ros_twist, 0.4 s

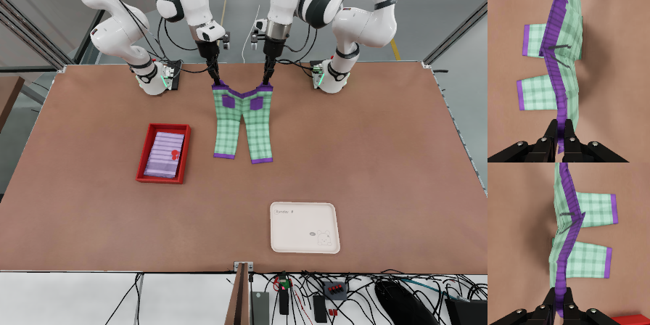R 213 -103 280, 30 14 -94, 95 2 31, 12. L 211 107 278, 29 -15 -94, -95 1 -30, 11. Camera 825 23 939, -33 -1 -94, 0 100 -2

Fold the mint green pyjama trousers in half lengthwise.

right_twist: {linear: {x: 0.000, y: 0.000, z: 0.000}, angular: {x: 0.00, y: 0.00, z: 0.00}}
right_gripper: {position: 0.000}
left_twist: {linear: {x: 0.000, y: -0.001, z: 0.001}, angular: {x: 0.00, y: 0.00, z: 0.00}}
left_gripper: {position: 0.000}
